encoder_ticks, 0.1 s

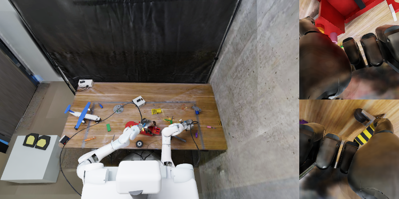R joints -54 11 2 -105 -98 -67 30, 506 -391 56, 37 1 -93, -1 100 1, 41, tips -30 -136 240, -29 -190 242, -7 -144 142, 13 -146 138, 32 -150 128. L joints 36 37 59 -121 45 27 -31, 442 -88 71, -9 -33 -94, 97 -26 0, 72, tips -41 129 234, -43 215 235, -12 152 144, 5 158 133, 24 162 123. Camera -106 -29 1373, 55 -2 -83, -2 -100 2
1436,2174,2065,849,936,1282,2390,41,-30,-136,240,-29,-190,242,-7,-144,142,13,-146,138,32,-150,128,2458,2464,2714,674,2557,2354,1692,72,-41,129,234,-43,215,235,-12,152,144,5,158,133,24,162,123

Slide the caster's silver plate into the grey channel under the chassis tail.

1436,2174,2065,849,936,1282,2390,0,-30,-136,240,-29,-189,242,-7,-144,142,13,-146,138,32,-150,128,2458,2453,2722,699,2558,2344,1708,73,-41,129,234,-43,215,235,-12,152,144,5,158,133,24,162,123
